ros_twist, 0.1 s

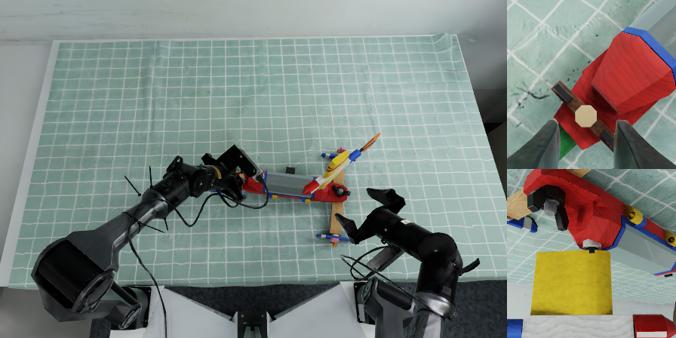R 200 -241 166, 59 40 -70, -58 81 -3, 93. L 298 37 104, 31 -39 -87, -79 -62 0, 29. Camera 6 0 928, 36 -1 -93, -2 -100 0

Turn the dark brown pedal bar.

right_twist: {linear: {x: 0.000, y: 0.000, z: 0.000}, angular: {x: 0.00, y: 0.00, z: 0.00}}
right_gripper: {position: 0.094}
left_twist: {linear: {x: 0.008, y: -0.011, z: -0.027}, angular: {x: 0.00, y: 0.00, z: 0.00}}
left_gripper: {position: 0.028}
